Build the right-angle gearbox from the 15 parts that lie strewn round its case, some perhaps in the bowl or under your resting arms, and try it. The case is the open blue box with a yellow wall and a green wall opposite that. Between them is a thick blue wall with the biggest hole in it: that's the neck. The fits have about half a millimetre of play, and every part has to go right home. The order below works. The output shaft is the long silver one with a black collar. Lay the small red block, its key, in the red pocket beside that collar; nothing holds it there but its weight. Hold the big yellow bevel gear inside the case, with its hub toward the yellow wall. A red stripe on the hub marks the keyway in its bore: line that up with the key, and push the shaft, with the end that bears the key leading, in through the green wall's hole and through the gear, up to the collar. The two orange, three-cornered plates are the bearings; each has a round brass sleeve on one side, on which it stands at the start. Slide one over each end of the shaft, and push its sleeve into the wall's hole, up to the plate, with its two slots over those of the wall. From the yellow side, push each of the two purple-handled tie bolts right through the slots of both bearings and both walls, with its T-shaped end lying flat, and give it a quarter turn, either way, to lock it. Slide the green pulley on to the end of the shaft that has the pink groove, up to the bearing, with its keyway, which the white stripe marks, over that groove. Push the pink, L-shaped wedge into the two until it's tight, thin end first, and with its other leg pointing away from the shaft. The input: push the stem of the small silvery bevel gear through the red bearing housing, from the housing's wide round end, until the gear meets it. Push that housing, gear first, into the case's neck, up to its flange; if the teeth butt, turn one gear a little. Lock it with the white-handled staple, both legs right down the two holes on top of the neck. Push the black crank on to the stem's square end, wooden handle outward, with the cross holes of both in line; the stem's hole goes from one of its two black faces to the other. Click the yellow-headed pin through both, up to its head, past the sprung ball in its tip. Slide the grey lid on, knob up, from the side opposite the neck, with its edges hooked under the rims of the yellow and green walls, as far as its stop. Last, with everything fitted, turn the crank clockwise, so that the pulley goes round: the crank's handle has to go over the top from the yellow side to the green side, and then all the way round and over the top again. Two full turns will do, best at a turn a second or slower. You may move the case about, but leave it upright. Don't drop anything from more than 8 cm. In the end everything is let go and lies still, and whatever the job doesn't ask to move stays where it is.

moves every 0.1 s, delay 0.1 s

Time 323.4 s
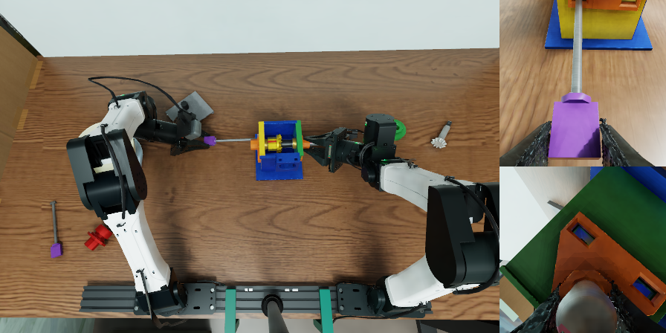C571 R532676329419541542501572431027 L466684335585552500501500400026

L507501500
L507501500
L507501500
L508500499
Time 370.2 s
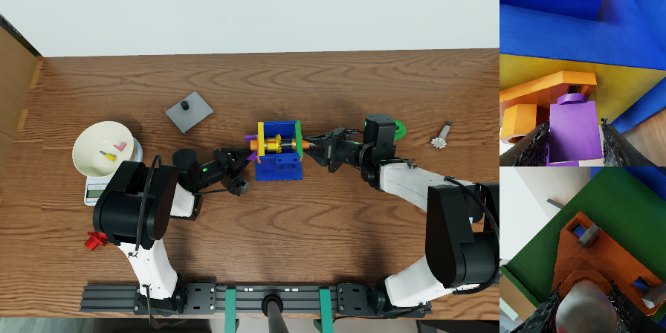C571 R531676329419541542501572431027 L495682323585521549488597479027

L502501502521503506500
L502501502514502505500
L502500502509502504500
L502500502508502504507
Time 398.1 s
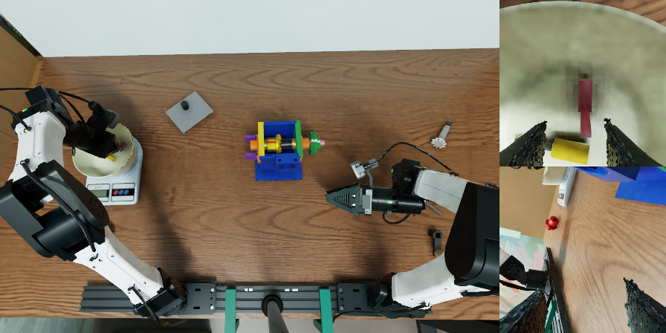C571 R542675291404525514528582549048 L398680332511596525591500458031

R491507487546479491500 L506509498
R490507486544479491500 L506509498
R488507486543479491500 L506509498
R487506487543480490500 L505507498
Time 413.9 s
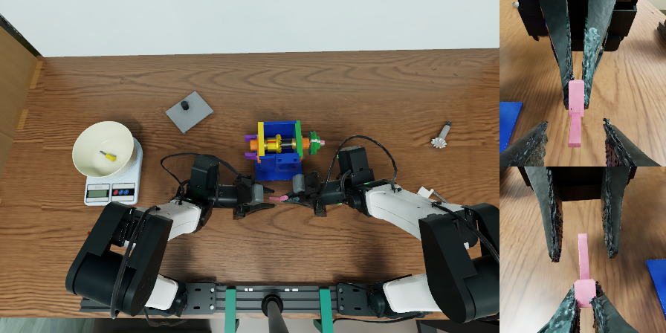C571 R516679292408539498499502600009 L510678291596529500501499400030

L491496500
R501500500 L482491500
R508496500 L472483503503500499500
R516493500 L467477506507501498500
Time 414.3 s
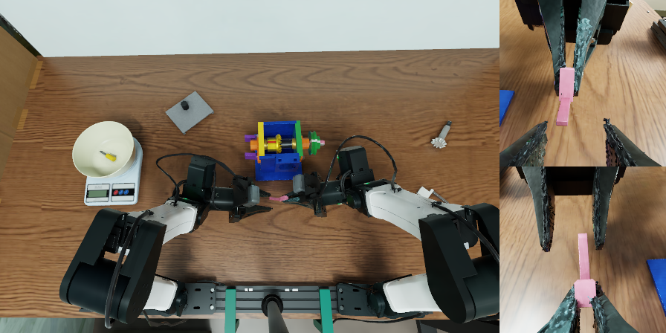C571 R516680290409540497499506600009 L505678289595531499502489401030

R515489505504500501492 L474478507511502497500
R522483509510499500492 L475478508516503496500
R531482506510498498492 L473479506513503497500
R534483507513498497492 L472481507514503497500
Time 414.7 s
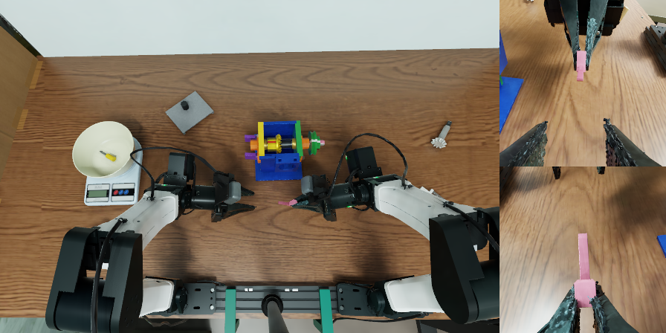C571 R523679288410543495501514599009 L496672288595531498503486401030

R536485515517496493492 L479484510518503497500
R538487519516495489492 L484492510517503498500
R542489523516495486492 L486495507512503499500
R530496518514495489492 L490498506508502499500
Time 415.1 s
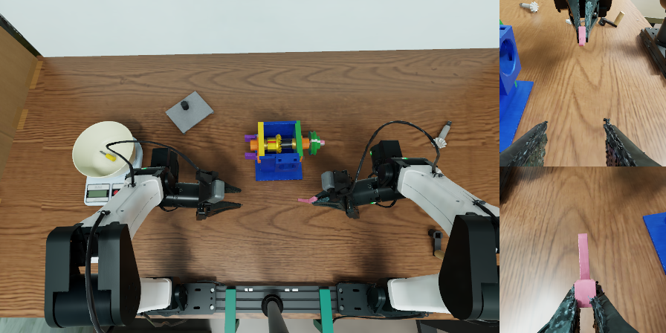C571 R535674290413550496502511599009 L489667289596529499501493400030

R526500522511496488492 L494501506508501499500
R526500527506496486492 L497502505505501499500
R531497535505498484492 L498502504
R524500526504499488492 L498503504
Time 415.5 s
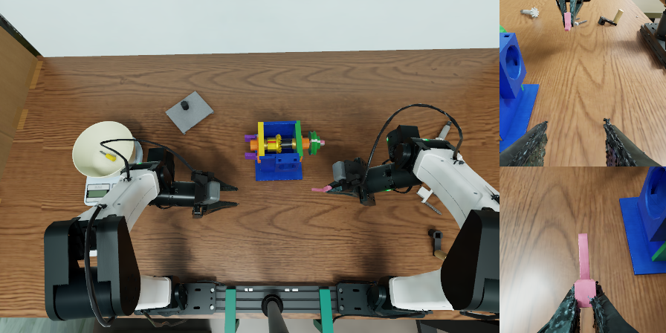C571 R545670298421562498499502600009 L487666290596529499499501400030

R521502527503499488492 L498502504
R520502532500499488492 L498502504
R522499542501500487492 L498502504
R518501531501500491492 L498502504497498499500
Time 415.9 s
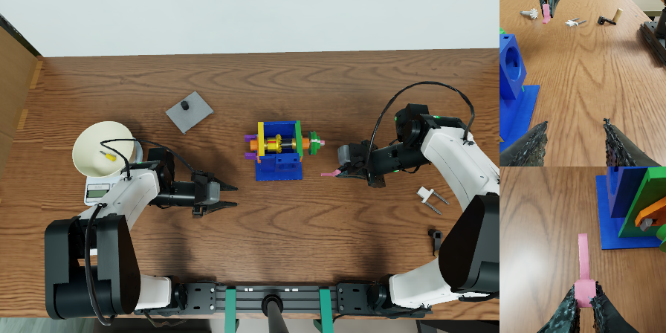C571 R550669308429571499498499600009 L487666290596529499498502400030

R516502530500500491492 L498502504497498499500
R516502532499501492492 L499502503
R516501537500501492492 L499502503
R514502532499501493492 L499502503
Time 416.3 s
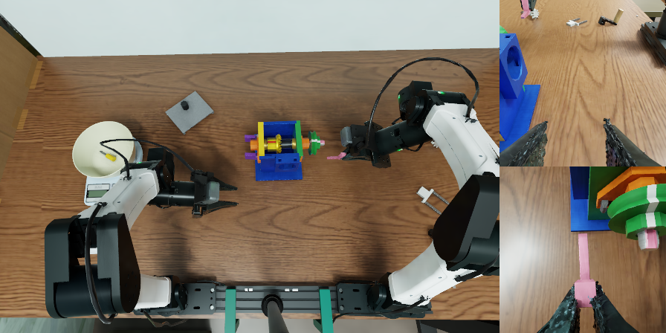C571 R554668317435576499497498600009 L487666290596529499499502400030

R509504527499501494492 L499502503
R505506523499501495492 L499502503
R502506518499501496492 L499502503
R501506515498501497492 L499501502
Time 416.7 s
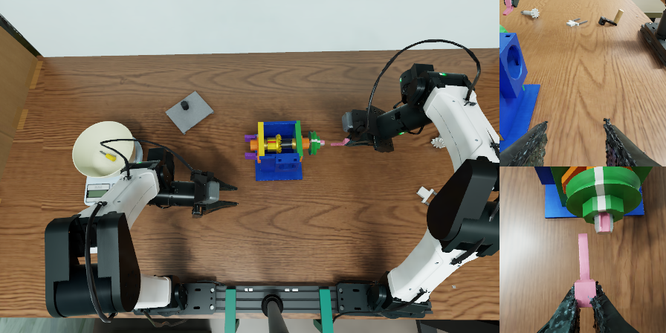C571 R557668326440580501497497600009 L487666290596528500499500400030

R499506513498501497492
R498506510
R495507506
R493507504
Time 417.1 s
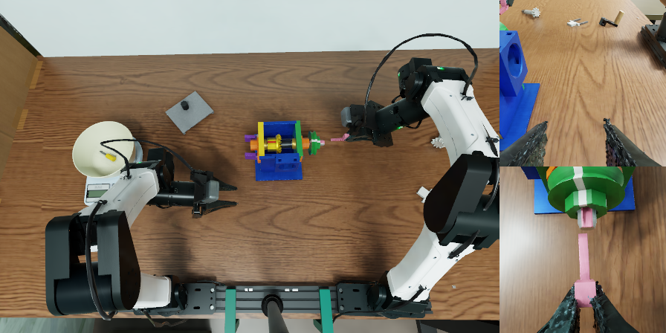C571 R557668328441581501498498600009 L487666290596528500500499400030

R491508504
R492508503
R494509503
R497509502
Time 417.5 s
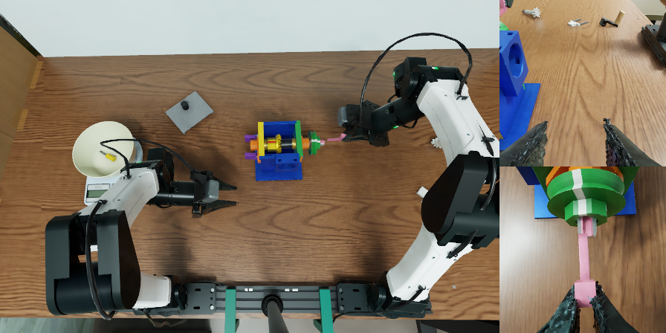C571 R555668329441581500498498600009 L487666290596528500500499400030

R498509502
R498509501
R498509501
R498508501
R498509501
R498509501
R498509501
R498508501
R498509501
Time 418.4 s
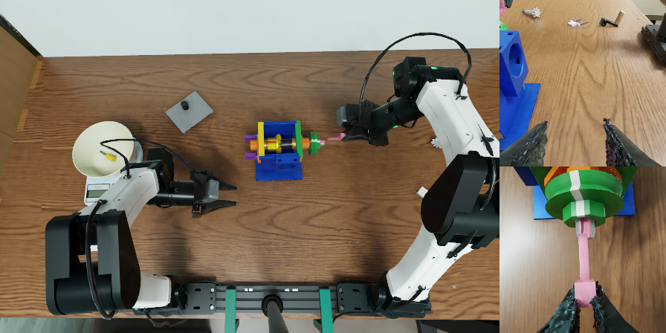C571 R555668329442581501498498600009 L487666290596528500500499400030

R498508500
R498508500
R498508500
R498508500
R498508500
R499507500
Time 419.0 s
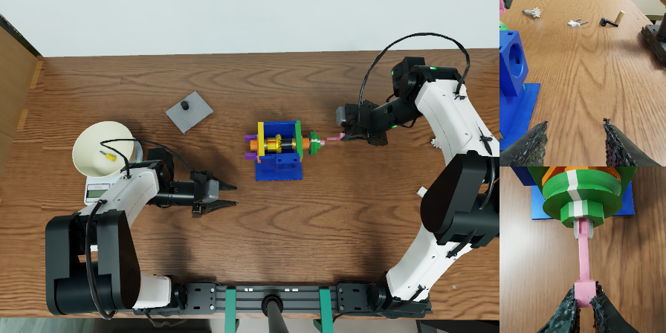C571 R555669329442581500498499600009 L487666290596528500500499400030

R499504499
R500502499
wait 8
R498495502500500501492
R496490504
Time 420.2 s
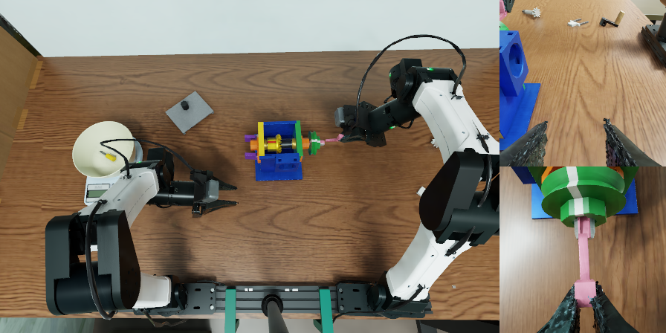C571 R554670329442581499498500600009 L487666290596528500500499400030

R490483506500501502492
R484476510502501503492
R484478509502502503492
R486483506502502503492
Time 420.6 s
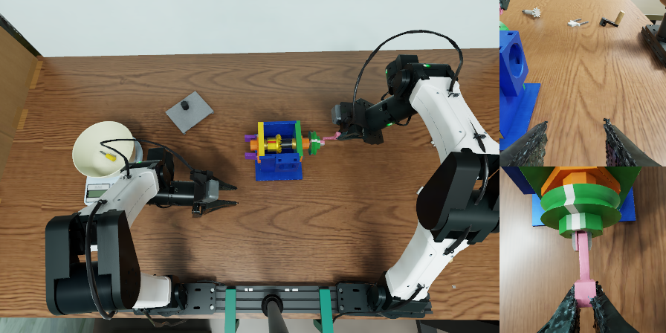C571 R551668330441581499498500600009 L487666290596528500500499400030

R488487504501502502492
R490487504502501502492
R492489503502501502492
R494490502503501502492
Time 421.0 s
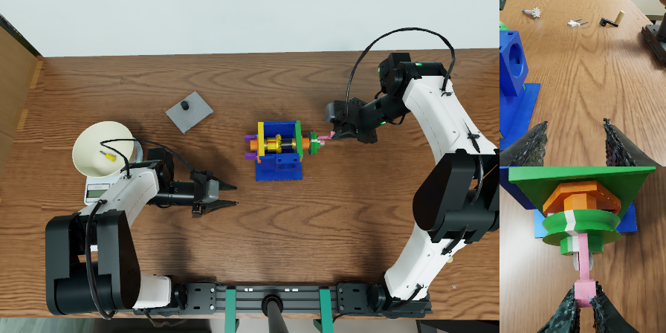C571 R548668330441581497499503600009 L487666290596528500500499400030

R496490502503501502492
R497491500503500502492
R497490499503500502492
R497489499503500502492
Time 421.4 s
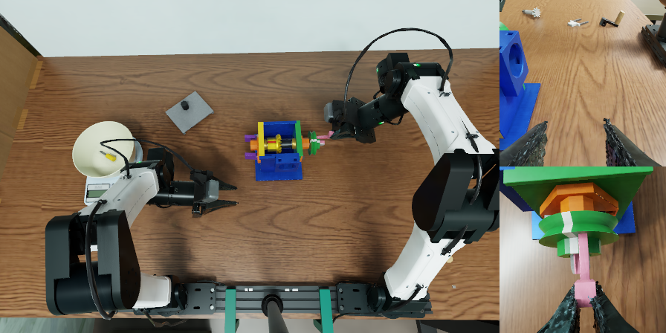C571 R548668330441581498500502600009 L487666290596528500500499400030

R497488500503500502492
R497487500503500502492
R497487501503500502492
R497487501503500502492
R497487501503500502492
R497487501503500502492
R497487501503500502492
R497487501503500502492
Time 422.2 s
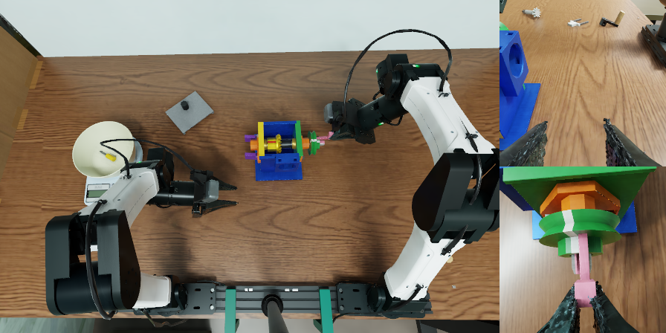C571 R548669330441581498500503600009 L487666290596528500500499400030

R498488501503500502492
R499489501503500501492
R499492501
R499494501
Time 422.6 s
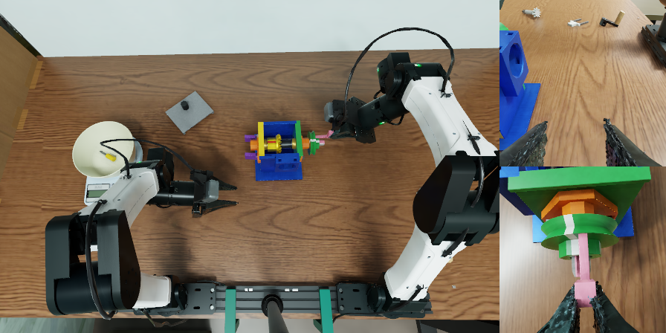C571 R547667330440580499500501600009 L487666290596528500500499400030

R499495501
R499495501
R499495501
R499495501
R499495501
R499496501
R499497501
hold
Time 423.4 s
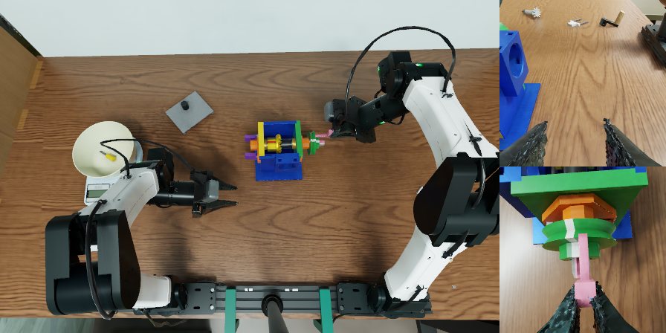C571 R547666330440580500500500600009 L487666290596528500500499400030

R502500501
R502500501
R502500501
R502502502
R502503502
R502505502
R501507502499500499492
R501507502
R502507504
R502507505500500500492
R502507506
R502507506501500500492
R503508507
R503508506
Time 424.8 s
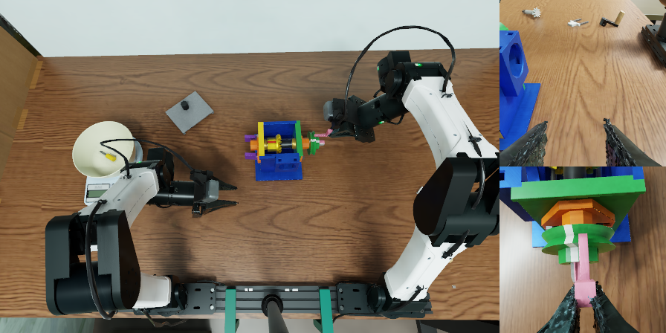C571 R546665330439579500499499600009 L487666290596528500500499400030

R503508505
R504501505502501500492
R505495505504501500492
R505495504503501500492
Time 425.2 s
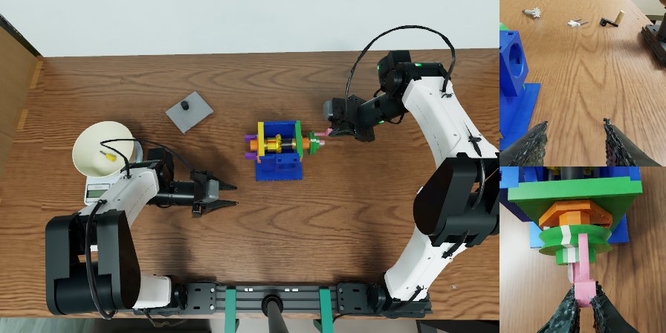C571 R546665331439579501499498600009 L487666290596528500500499400030

R504496503
R504499503
R504500503
R505501503
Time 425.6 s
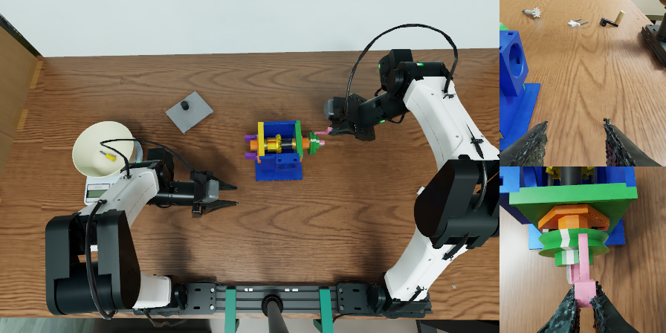C571 R546664331439579502499497600009 L487666290596528500500499400030

R505501503
R504501503
R504501503
R504501503
R505501503
R505501503
R504501503
R504501503
R504501503
R504501503
R504501503
R505501503
R504501503
R504501502
R504501502
R504501502
R504501502
R504501502
R504501502
R503501501
R502501501
R502501501
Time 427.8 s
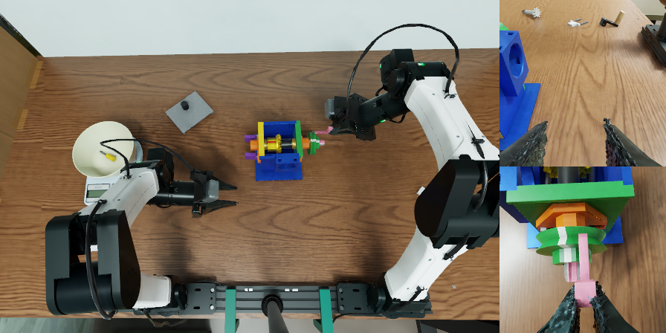C571 R547664332439579503500496600009 L487666290596528500500499400030

hold
R501502498499500499492
R501503496497500499492
R501504493496500499492
R501505492495499498492
R500507493495499498492
R500509496496499498492
R500512498496499498492
R500514498496499498492
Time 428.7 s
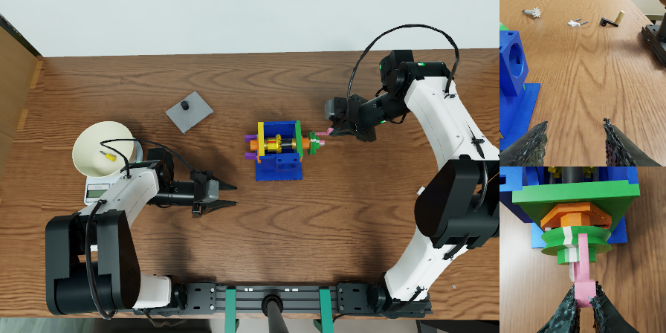C571 R547664331439579502500498600009 L487666290596528500500499400030

R500514498496499498492
R500514497495499498492
R500514497495499498492
R500514497495499498492
R499514498496499498492
R500513498496499498492
R500513497495499498492
R500513497495499498492
R500513498496499498492
R500513498496499498492
R500513498496499498492
R500513497495499498492
R500513497495499498492
R499513498496499498492
R499513498496499498492
R500513498495499498492
R500513497495499498492
R500513499496499498492
R500513498496499499492
R500513498496499499492
R500513498496499499492
R499513497495499499492
R499513497495499499492
R499513497496499499492
R499513498496499499492
R499515496494499498492
R498517495494499498492
R499518496493499498492
R499520495492499498492
R499522495492499498492
R499522495492498498492
R499520495493498498492
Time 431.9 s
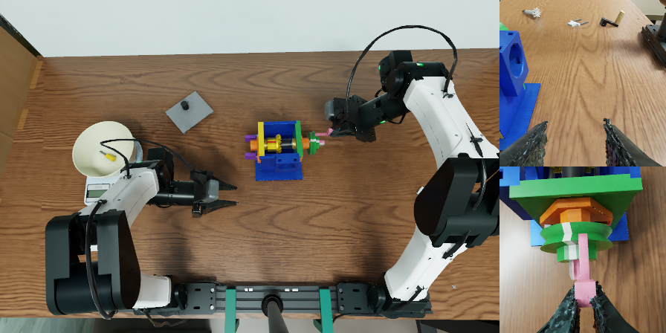C571 R547665331439579501500499600009 L487666290596528500500499400030

R499518495494499498492
R499516496494499498492
R499516495494499498492
R499516496494498498492
R499516496495498498492
R499516496495499498492
R499516496495499498492
R499516495494499498492
R499516495494499498492
R499516495494498498492
R499516495494498498492
R499516496495499498492
R499516496495499498492
R499516496494499498492
R499516495494499498492
R499516496494498498492
R499516496494498498492
R499516496495499498492
R499516496495499498492
R499516496494499498492
R499516495494499498492
R499516496495498498492
R499516496495498498492
R499516496495499498492
R499517497495499498492
R499518497495499498492
R499519498495499498492
R499520500496499498492
R499520501496499498492
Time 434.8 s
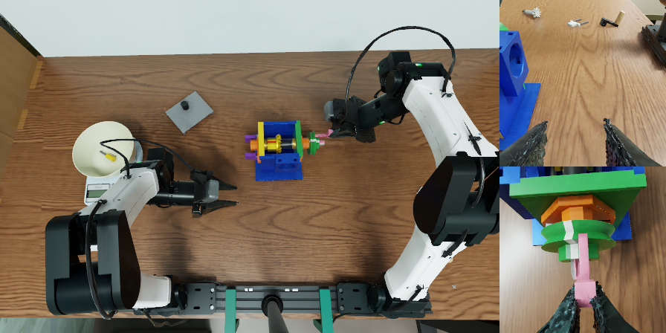C571 R547666330439580500500500600009 L487666291596528500500499400030

R499520502496499498492
R499520500496499498492
R499520500496499498492
R499520498495499498492
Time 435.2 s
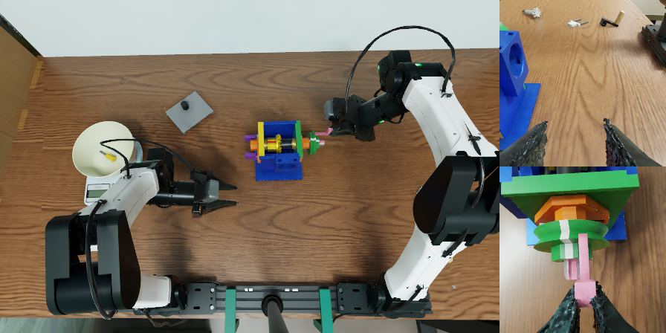C571 R547666332439580502500498600009 L487666291596528500500499400030

R499520497494499498492
R499520497494499498492
R499520497494499499492
R499520497494499499492
R499520497494499498492
R499520497494499498492
R499520497494499498492
R499520497494499498492
R499520497494499498492
R499519497494499498492
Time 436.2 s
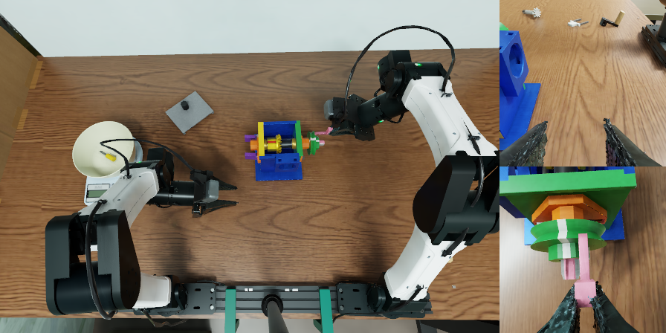C571 R547667333439580502500498600009 L487666291596528500500499400030

R499518495494499498492
R499518494494499498492
R499517493494499498492
R499517493494499498492
R499514495495499499492
R499511496496499499492
R500504499497499499492
R501498502499500500492
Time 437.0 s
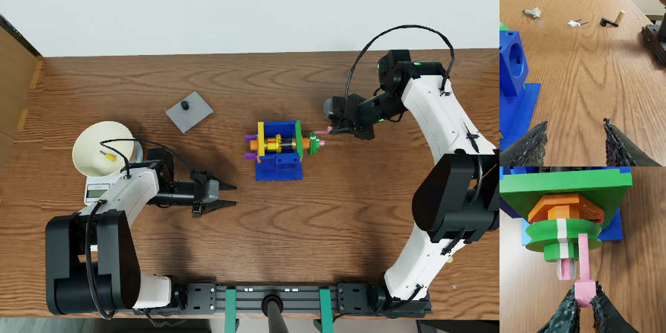C571 R547667333439579502500498600009 L487666291596528500500499400030

R509495502
R517492500499500499492
R523499497498499499492
R525507495497499498492
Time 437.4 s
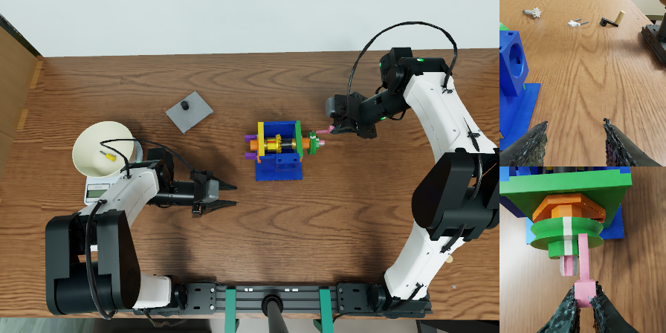C571 R549665333439580500500500600009 L487666291596528500500499400030

R523512493497498498492
R515509495498498498492
R509510496
R505512495
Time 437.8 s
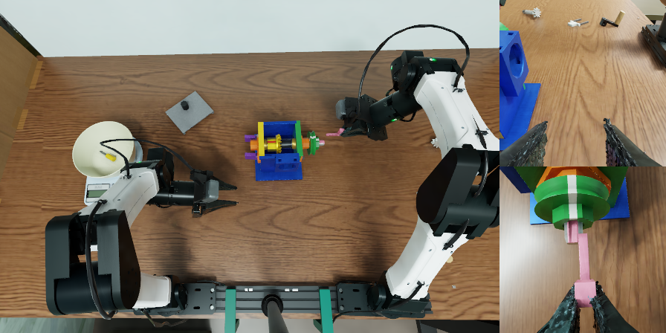C571 R555667331441580498499502600009 L487666291596528500500499400030

R504514494
R504516492
R504514493
R501511494
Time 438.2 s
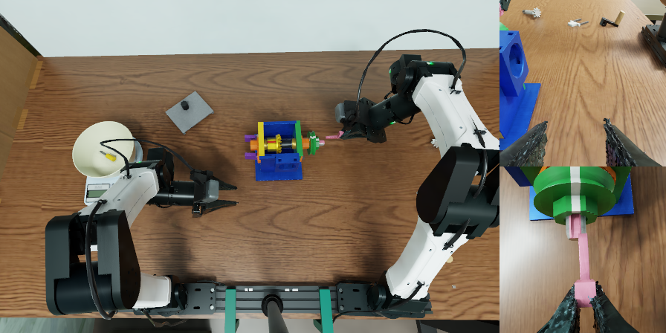C571 R555671330441581497498503600009 L487666291596528500500499400030

R498509495
R498507495
R497505494
R498503495
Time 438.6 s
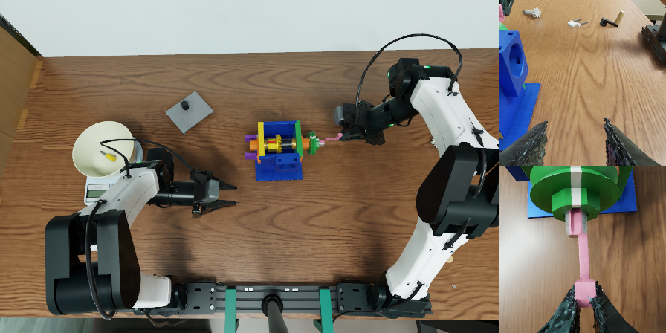C571 R555672331441581497498502600009 L487666291596528500500499400030

R499503495
R499503495
R499503495
R499503495
R499503495
R499501496
R499499498
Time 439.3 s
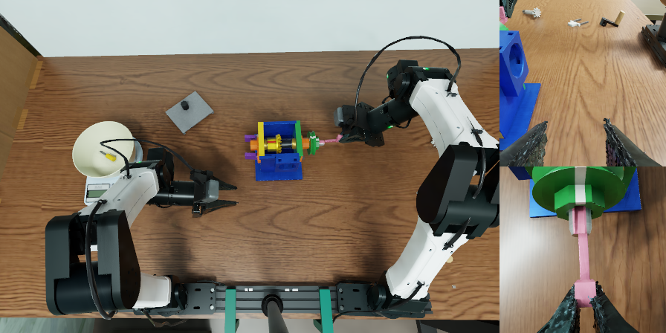C571 R555673330441581496499504600009 L487666291596528500500499400030

R499498499
R499498499
R499498499
R499498499
R499498499
R499498499
R499498500
R499498500
R499498500
R499498500
R499498500
R499497500
R499498500
R499497500
R499498500
R499498500
R499498500
R500496500499500500492
R500495501498500500492
R500494502
R500494505499500499492
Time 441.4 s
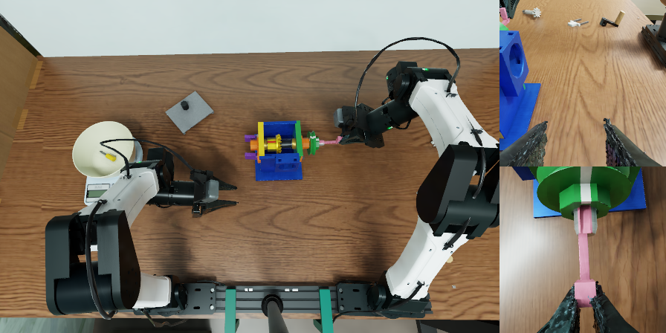C571 R555673329441580495499506600009 L487666291596528500500499400030

R499496505
R499498505
R497500503
R497501503
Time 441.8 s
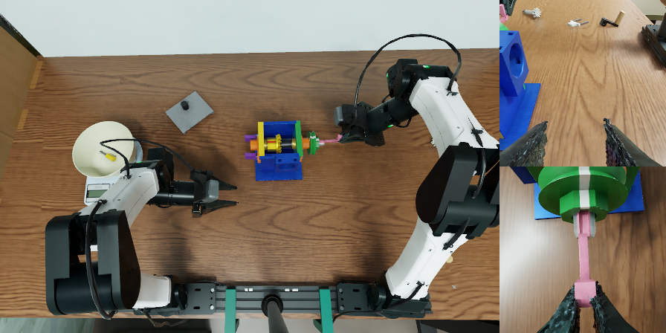C571 R554672329441581495499506600009 L487666291596528500500499400030

R496501503
R496501504
R497501503
R499501503
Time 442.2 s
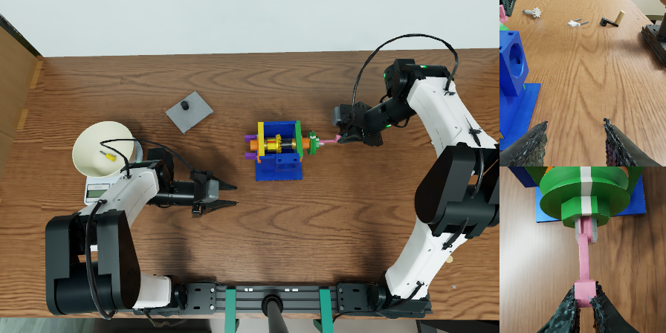C571 R553672329441581494499507600009 L487666291596528500500499400030

R500501503
R500501503
R500501503
R500501503
R500501503
R500501503
R500501503
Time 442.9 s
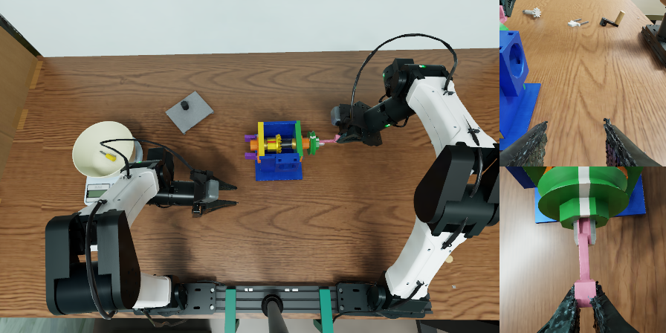C571 R553672329441581494499507600009 L487666291596528500500499400030

hold
hold
hold
hold
hold
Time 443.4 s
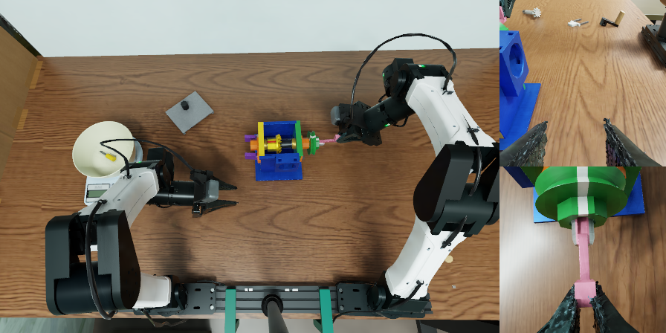C571 R553672330442581494499507600009 L487666291596528500500499400030

hold
hold
hold
hold
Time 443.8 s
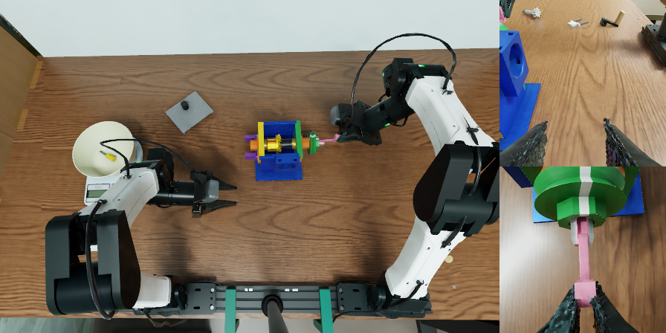C571 R553673330442581494499507600009 L487666291596528500500499400030

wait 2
R499499500
R497500500499500500492
R496500500
R496500500
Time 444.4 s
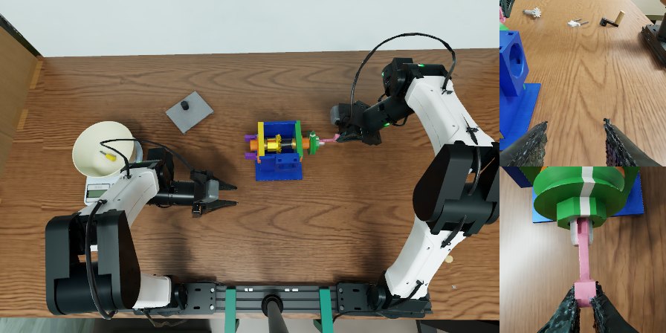C571 R553673330442581494499507600009 L487666291596528500500499400030

R496500500
R496500499
R497500499
R498500499
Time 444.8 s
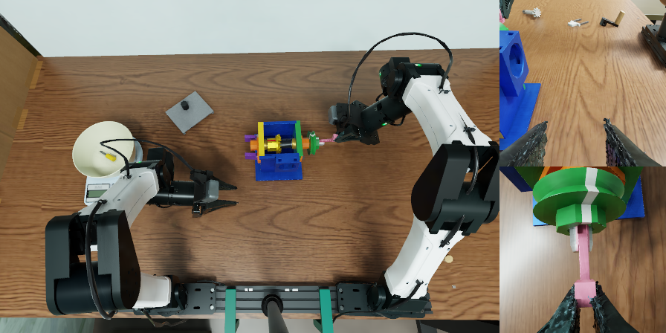C571 R551673330442581493499507600009 L487666291596528500500499400030

hold
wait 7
R498500499496500501492
R497500500493499501492
R496501501492500501492
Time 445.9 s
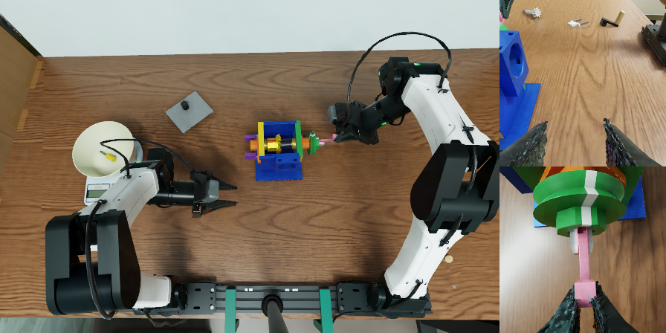C571 R551673330442581491499510600009 L487666291596528500500499400030

R496501502492500500492
R496500502492500500492
R497501503492500500492
R497501502492500500492
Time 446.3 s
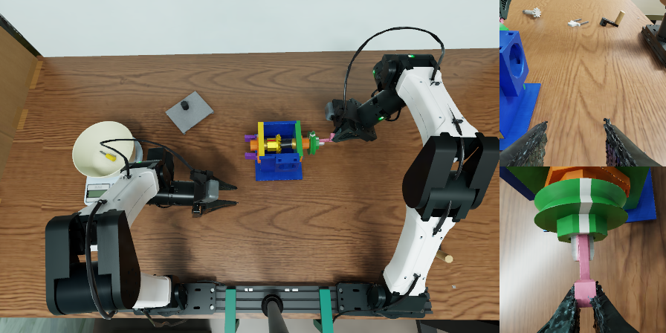C571 R550673330442579482499522598009 L487666291596528500500499400030

R497501503492500500492
R497501503494500500492
R496501503495500500492
R495501502
